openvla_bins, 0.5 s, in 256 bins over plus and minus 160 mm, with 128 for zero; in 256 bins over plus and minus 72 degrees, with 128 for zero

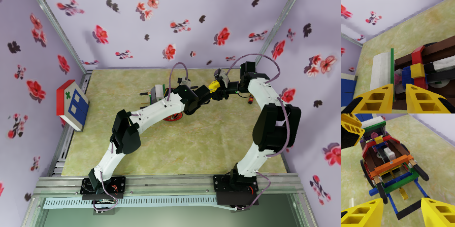R 194 -115 819, -84 2 54, 34 -75 56, 43. L -2 -95 795, -42 -40 81, 80 26 54, 14. Camera 847, 0 -50 -86

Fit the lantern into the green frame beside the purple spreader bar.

167 129 139 121 149 157 121 119 133 101 119 163 125 36
